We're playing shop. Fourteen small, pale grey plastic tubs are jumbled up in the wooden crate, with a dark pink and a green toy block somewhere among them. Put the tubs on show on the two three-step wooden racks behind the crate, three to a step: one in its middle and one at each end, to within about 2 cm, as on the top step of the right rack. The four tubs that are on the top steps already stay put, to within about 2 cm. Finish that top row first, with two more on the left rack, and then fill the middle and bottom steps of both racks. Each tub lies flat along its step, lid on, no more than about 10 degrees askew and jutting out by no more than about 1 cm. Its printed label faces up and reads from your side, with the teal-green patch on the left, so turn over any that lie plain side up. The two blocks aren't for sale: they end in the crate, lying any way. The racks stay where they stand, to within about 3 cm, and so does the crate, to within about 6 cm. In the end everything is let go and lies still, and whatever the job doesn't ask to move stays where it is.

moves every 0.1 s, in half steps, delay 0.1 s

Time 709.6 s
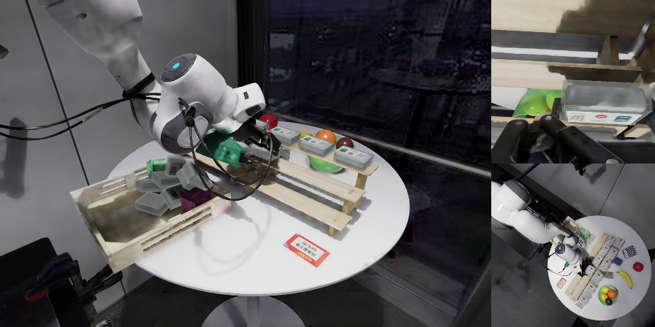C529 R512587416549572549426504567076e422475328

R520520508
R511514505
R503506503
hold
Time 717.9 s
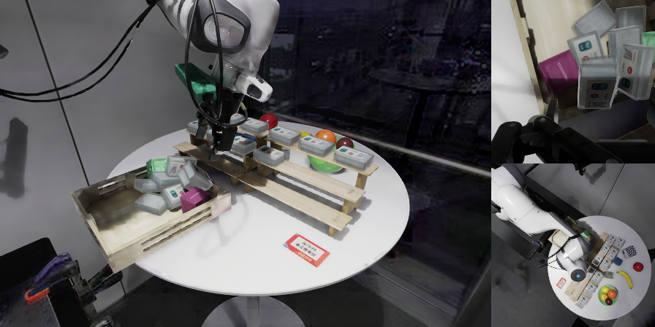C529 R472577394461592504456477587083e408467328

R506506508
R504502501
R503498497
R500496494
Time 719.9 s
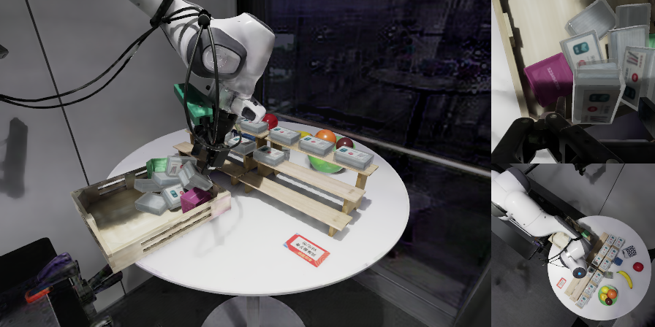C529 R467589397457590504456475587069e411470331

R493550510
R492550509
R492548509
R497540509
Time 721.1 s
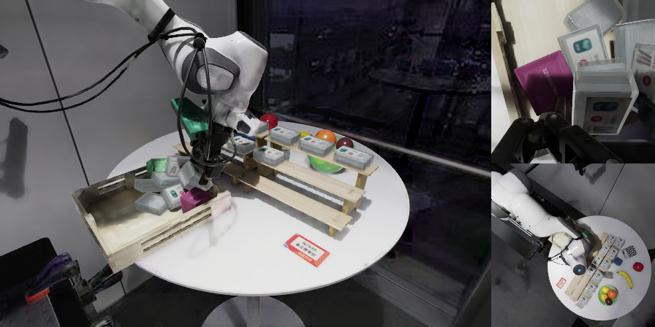C529 R465597398458591504456475586069e412471333

hold
R504496499
R503494500
R501494501
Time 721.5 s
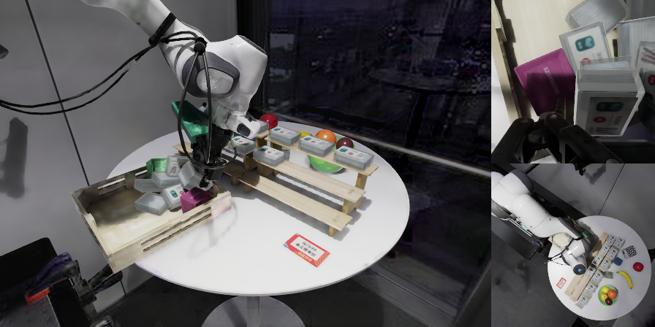C529 R465598398458591504456476586069e412472334

R500494500
R499494501
R500494500
R500494500
R500494500
R500494500
R499496499
R499496499
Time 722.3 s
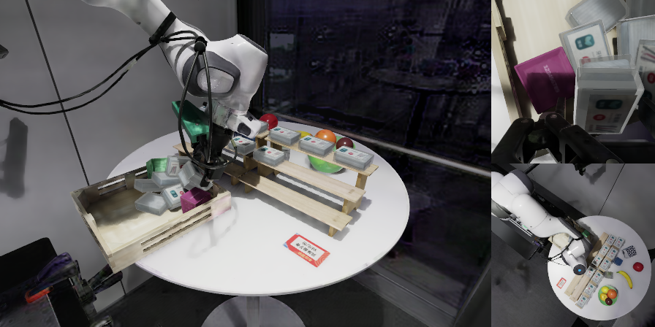C529 R466597398459591505456476586069e412472334

R497496497
R497498497
R497498497
R497498497
R497500497
R497500497497500500460
R497500497497500500460
R497500497499500499460
R499500499499502499460
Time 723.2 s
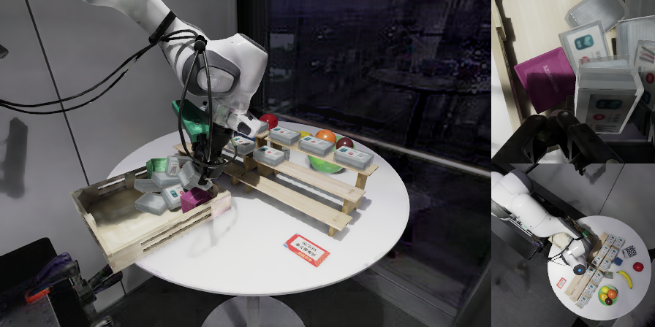C529 R466597398459591505456476586052e412471334

R499500499499502499460
R499500499499502499460
R499500499499502499460
hold
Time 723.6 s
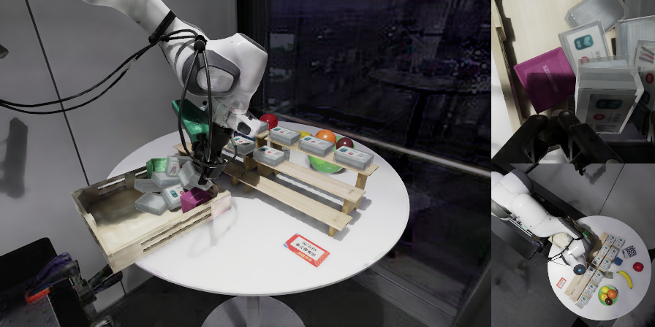C529 R465597398459591504456476586052e412471334

hold
hold
R500502497
R496482493
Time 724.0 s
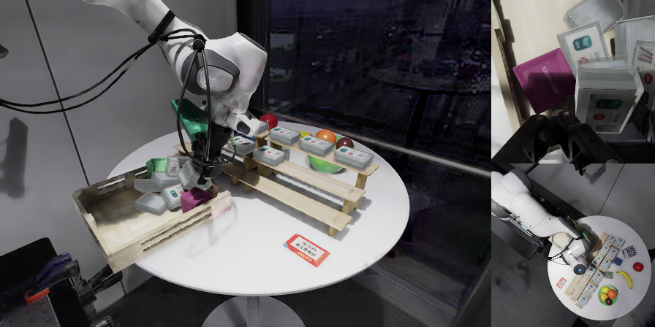C529 R465597398459591505457476587052e412471334

R493464493
R494426494
R497396494
R501384496
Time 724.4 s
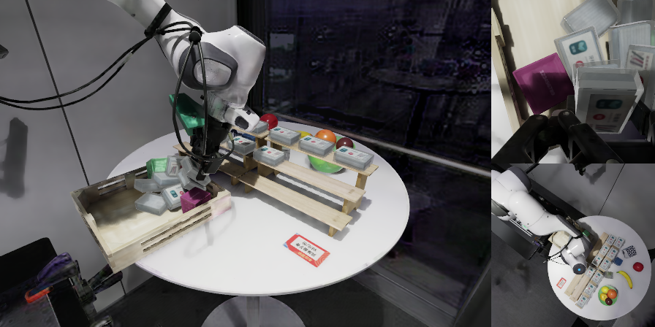C529 R464590398459591505457475587052e409469331

R507386496
R510410498
R514436500
R514468503
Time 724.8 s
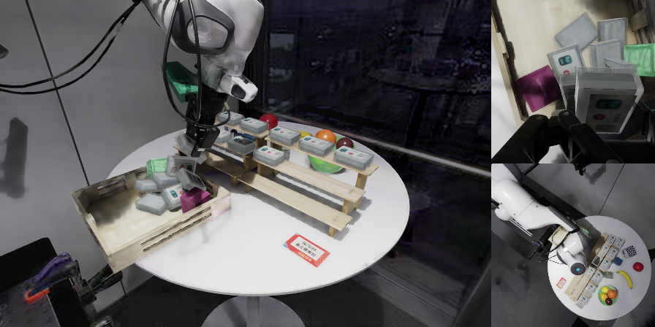C529 R463576398459591507458475587052e404465326

R514490503496496501490
R514500503494496500490
R514504503494496500490
R516504504494496500490
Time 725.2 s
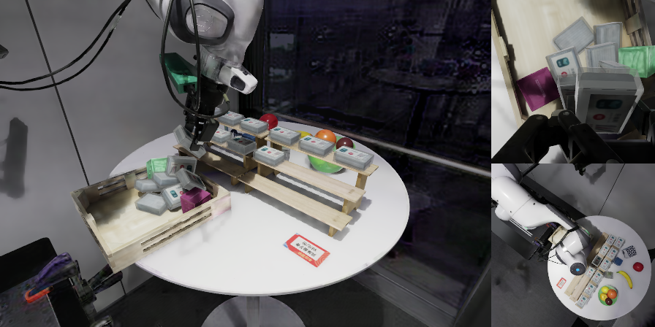C529 R463573397459591507457475587052e403464325

R516502504
R517504505
R516506507
R511508505
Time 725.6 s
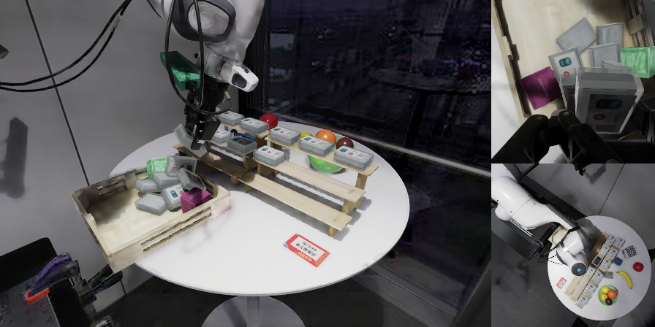C529 R464572397459591504456476587052e404465326

R507508504
R503504500
hold
R497496497
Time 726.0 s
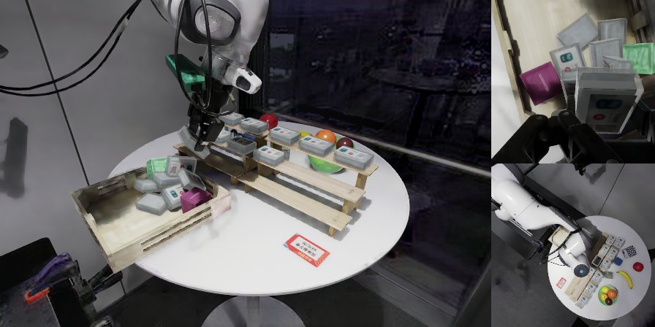C529 R466574398459591503456477587052e406466327

R497494497
R497494497
R497494497
R497496497
R496496499
R496496499
R496496499
R505504483499504499490
R514512469496510496490
R530524443488524486490
R541534423485538478490
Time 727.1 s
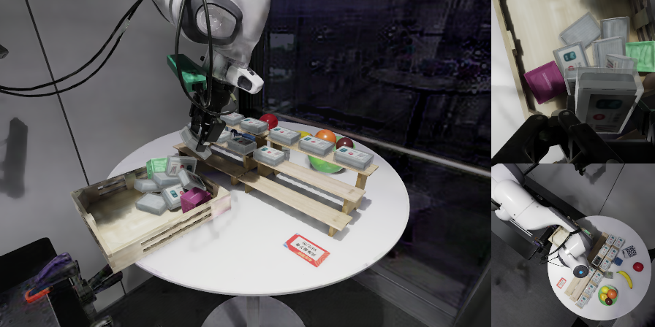C529 R468574395460592502459480589052e405465326

R551538413489552462490
R549538409496562452490
R539532410503570445490
R529526412509572445490
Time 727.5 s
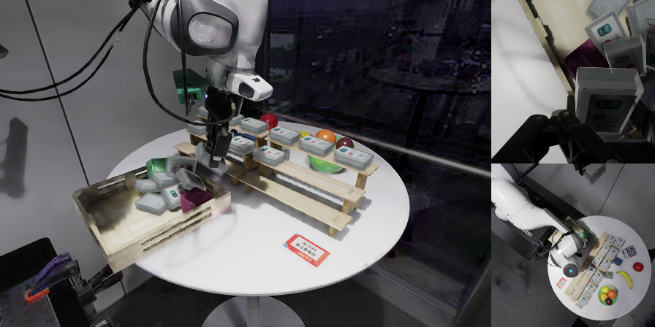C529 R480580383482598505484492598052e401462321

R522522413509574447490
R521522415509576453490
R524524418501576462490
R528528419494576472490
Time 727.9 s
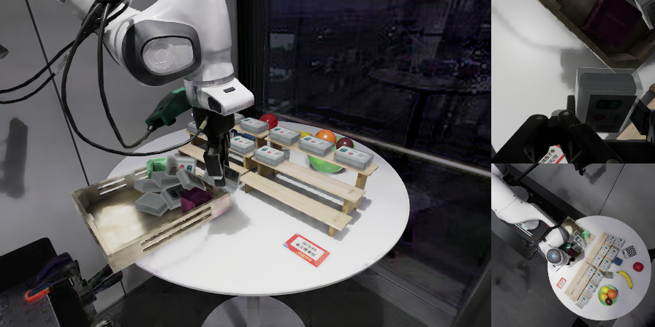C529 R485583373507599508516491598052e394459313

R533532426487572482490
R536534434483568489490
R537538444479562493490
R537548450474558498490
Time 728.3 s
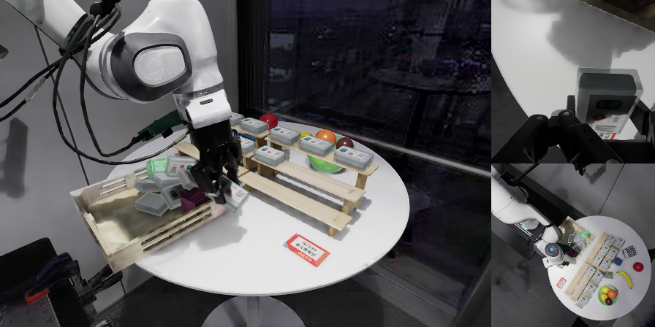C529 R488587361518598496550494587052e394458311

R540556458473552496490
R545562465474548495490
R542570471479542490490
R538572475483538489490
